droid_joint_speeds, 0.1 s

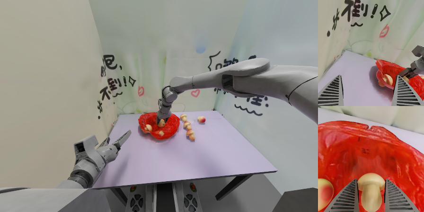R joints 25 -17 -114 -74 144 -39 -41, 460 11 43, 29 12 -95, 35 -94 -1, 62. L joints 142 -17 -9 -168 -18 31 -12, 214 248 178, 94 -3 -35, 9 -94 32, 119. Base. Camera -116 28 583, 84 0 -54, 0 -100 -1

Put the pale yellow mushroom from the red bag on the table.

[0.02, -0.02, 0.00, -0.05, 0.02, 0.00, -0.03, 0.82, 0.00, 0.00, 0.00, 0.00, 0.00, 0.00, 0.00, 0.01, 0.000, 0.000, 0.00]
